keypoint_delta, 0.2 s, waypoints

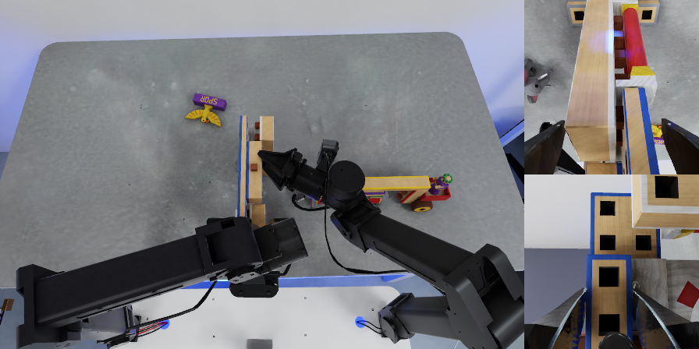R -3 622 315, -87 0 49, 1 100 0, 31. L -26 642 178, 0 86 51, -100 0 0, 74. Camera 847, 0 91 41, 100 0 0

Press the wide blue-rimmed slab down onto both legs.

R500500500500531500500469500 L500503503498500502507499501
